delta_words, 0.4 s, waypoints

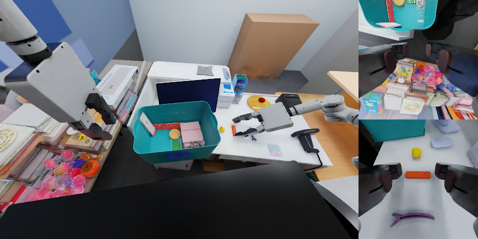R 397 699 424, -73 68 7, 13 3 99, 101. L -278 396 233, 0 100 0, 10 0 -100, 60. Base. Head -9 54. Camera 741, 0 81 58, 100 0 0

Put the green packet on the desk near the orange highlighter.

R left 10 up 158 away 1 tipaway 0 L right 0 tipaway 0 close 1 B500500500 E500499
